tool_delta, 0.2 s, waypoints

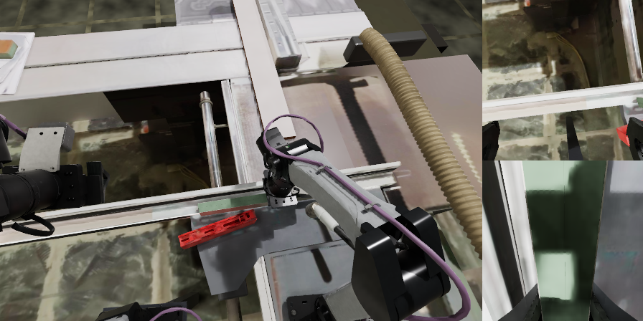R 117 667 198, 0 100 -4, 17 -4 -99, 26. L -283 430 158, -4 87 48, 100 0 8, 90. Camera 708, 3 90 42, 100 -3 0

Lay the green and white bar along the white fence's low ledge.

R503493504504501500489
